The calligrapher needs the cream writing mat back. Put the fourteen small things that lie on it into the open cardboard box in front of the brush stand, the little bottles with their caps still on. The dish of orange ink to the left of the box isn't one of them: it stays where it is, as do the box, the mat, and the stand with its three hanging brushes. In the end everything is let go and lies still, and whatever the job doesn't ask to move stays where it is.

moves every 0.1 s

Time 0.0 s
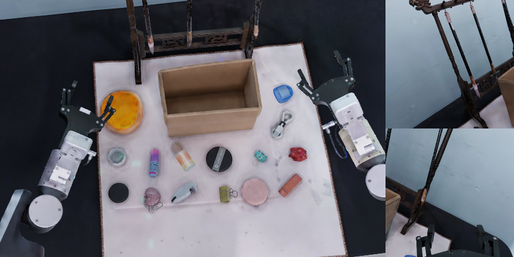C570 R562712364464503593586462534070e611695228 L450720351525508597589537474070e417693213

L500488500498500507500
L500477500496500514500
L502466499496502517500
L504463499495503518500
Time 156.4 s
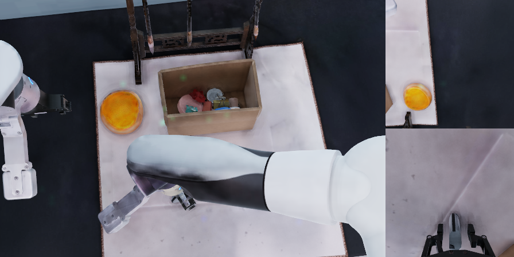C570 R495745304511599507446500584041e555643280 L435702332498597522401501489044e403623248

R501503500
hold
hold
hold
R501500500500500499460
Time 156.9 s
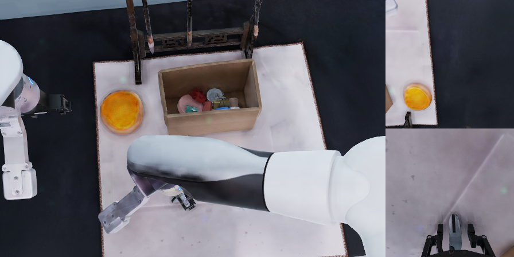C570 R495745304512599507446500584035e555643280 L435702332498597522401501489044e403623248

R501500500500500499460
R501500500500500500471
R501499501500500500482
R501499501500500500482
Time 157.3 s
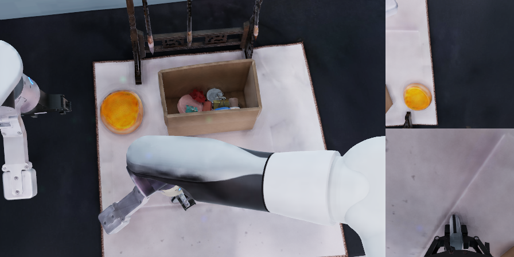C570 R495745304512599507446501584019e555643280 L435702332498597522401501489044e403623248

R501500501500500500482
R500500501
R501486502
R501473503501498500490
R501457513502492501490
R503449521502486502490
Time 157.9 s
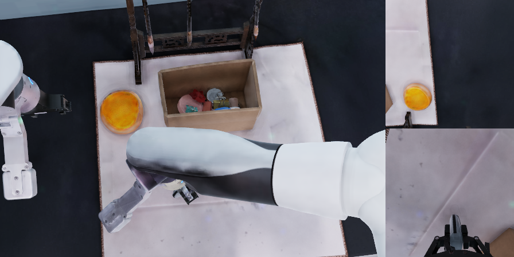C570 R496737305512599507442501581019e557637281 L435702332498597522401501489044e403623248

R505446530504484502490
R506447532504485502490
R508451537504485502490
R509454542504485501490
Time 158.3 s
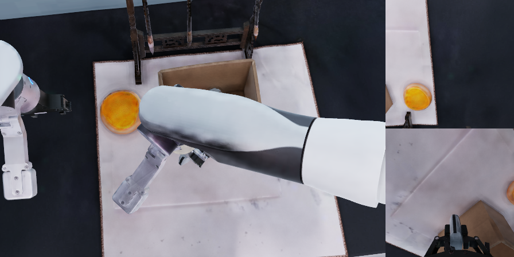C570 R499715320506599514422496563019e563624281 L435702332498597522401501489044e403623248

R510468540503487501490
R508479537503490501490
R508486534503491501490
R506491522502494500490e496494498
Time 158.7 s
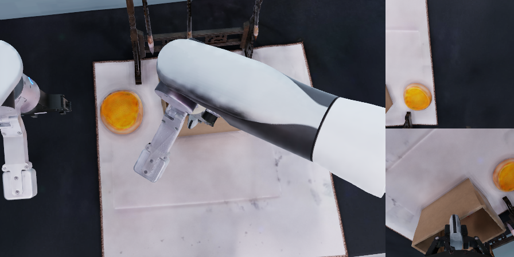C570 R502707333502598518414493550019e564621280 L435702332498597522401501489044e403623248

R506498523502494500490e494498499
R507501531503491499490
R509504536502491500490
R505505521501494500490
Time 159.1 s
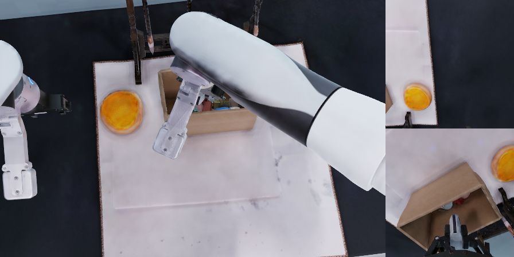C570 R505706346501598522409492540019e562623280 L435702332498597522401501489044e403623248

R504513517501494500490
R503521520502491500490
R504533515501494500490
R501538505
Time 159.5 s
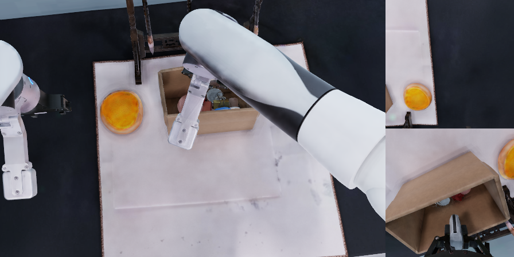C570 R506713353498597525406490531019e559628281 L435702332498597522401501489044e403623248

R500535500499498500490
R499529499
R499524498
R498521497
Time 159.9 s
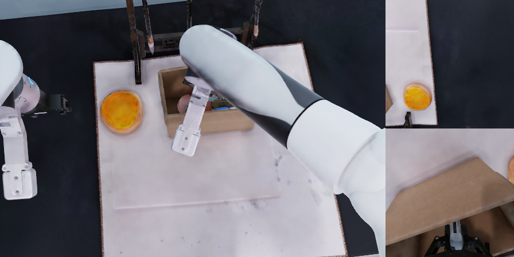C570 R506725353498597524405491530019e557636281 L435702332498597522401501489044e403623248

R499517498e500517500
R499514498e501516500
R496513496
R498510498
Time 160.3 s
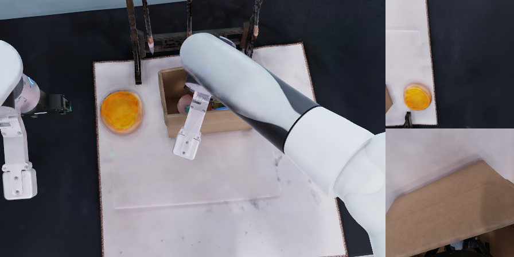C570 R507730353499597524405491530019e557640281 L435702332498597522401501489044e403623248

R497509498
R498509498
R498509498
R498507498
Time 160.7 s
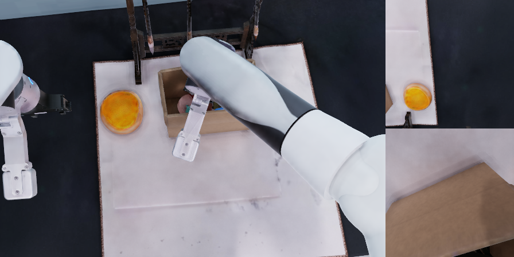C570 R506733353498597524405491530019e556642280 L435702332498597522401501489044e403623248

R498504498
R499502498
R499501499
hold
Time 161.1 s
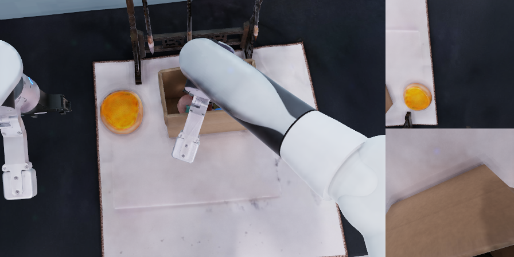C570 R506733353498597524405491530019e556643280 L435702332498597522401501489044e403623248

hold
R499501499500500500514
R499500499500500500510
R499499499500500500508
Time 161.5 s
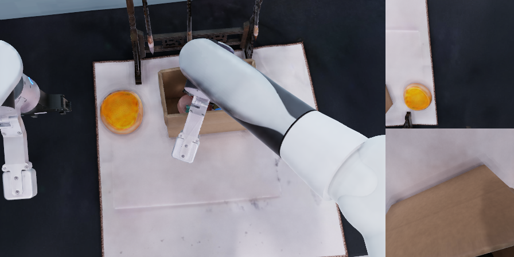C570 R506733353498597524405491530027e556643280 L435702332498597522401501489044e403623248

hold
hold
hold
hold
R500487500
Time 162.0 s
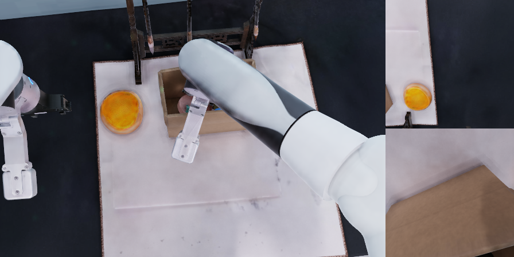C570 R506733352498597524405491530028e556642280 L435702332498597522401501489044e403623248

R500476500
R500460502501499500500
R500451502500497499500
R505456502500497500500
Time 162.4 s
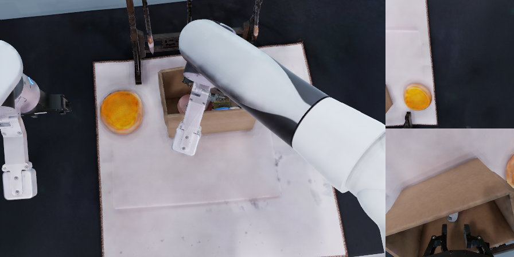C570 R506718352499597523404492528028e560634281 L435702332498597522401501489044e403623248

R510467500501497500500
R523479496
R531483494500497499500
R527488496
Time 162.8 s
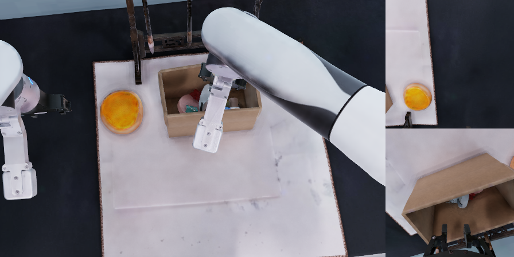C570 R514710351499597523403493524028e569626282 L435702332498597522401501489044e403623248

R528493496500498500500
R532497494500497500500
R539498493500497499500
R538496493
